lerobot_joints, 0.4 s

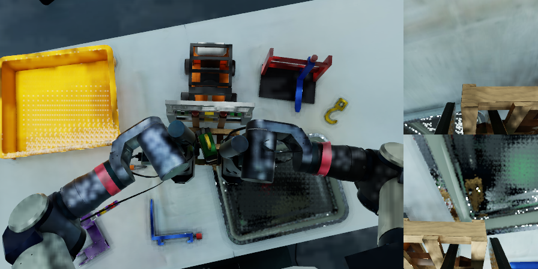R joints -50 -41 52 -113 -44 81 84, 272 -65 81, 6 20 -98, -97 23 -2, 35. L joints -60 38 -54 -101 54 81 -54, 296 40 79, -3 -20 -98, 97 -23 2, 35. Camera 172 24 992, 20 -4 -98, -19 -98 0
{"right_j1.pos": -50.3, "right_j2.pos": -40.6, "right_j3.pos": 52.4, "right_j4.pos": -112.9, "right_j5.pos": -43.8, "right_j6.pos": 80.8, "right_j7.pos": 84.0, "right_grip.pos": 73, "left_j1.pos": -60.0, "left_j2.pos": 37.8, "left_j3.pos": -54.5, "left_j4.pos": -100.9, "left_j5.pos": 53.9, "left_j6.pos": 81.2, "left_j7.pos": -54.3, "left_grip.pos": 73}

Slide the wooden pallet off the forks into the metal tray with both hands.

{"right_j1.pos": -50.1, "right_j2.pos": -40.1, "right_j3.pos": 52.8, "right_j4.pos": -111.8, "right_j5.pos": -43.4, "right_j6.pos": 80.1, "right_j7.pos": 83.6, "right_grip.pos": 71, "left_j1.pos": -59.8, "left_j2.pos": 37.4, "left_j3.pos": -54.8, "left_j4.pos": -100.1, "left_j5.pos": 53.6, "left_j6.pos": 80.6, "left_j7.pos": -53.9, "left_grip.pos": 70}
